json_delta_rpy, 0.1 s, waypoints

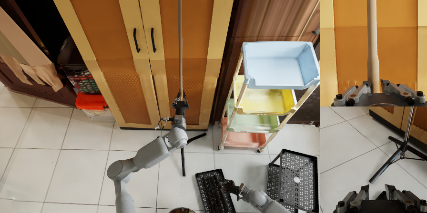R 400 -210 337, 45 65 -62, 82 -57 0, 28. L 768 15 826, 100 -5 0, -5 -100 0, 18. Camera -6 -2 1839, 55 11 -83, 7 -99 -9

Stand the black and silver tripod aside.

{"right": {"position": {"x": 0.0, "y": -0.2, "z": 0.7}, "rotation": {"roll": -0.4, "pitch": 0.2, "yaw": 0.7}, "grip": 0.30}, "left": {"position": {"x": 0.0, "y": -0.3, "z": 0.1}, "rotation": {"roll": 0.0, "pitch": -0.1, "yaw": 0.0}, "grip": 0.60}}
